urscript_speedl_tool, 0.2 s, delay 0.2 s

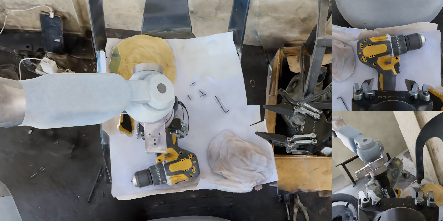R 195 997 236, -95 17 27, 32 43 84, 72. L -4 1199 239, 10 99 -6, -99 9 -4, 71. Camera 1291, 0 97 25, 100 0 0

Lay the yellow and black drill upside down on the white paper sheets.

speedl(in_tool([0.000, 0.000, 0.000, 0.00, 0.00, 0.00]), a=5) # right
rq_move(77) # right
speedl(in_tool([0.008, 0.090, -0.170, 0.00, 0.00, 0.00]), a=5) # left
rq_move(78) # left
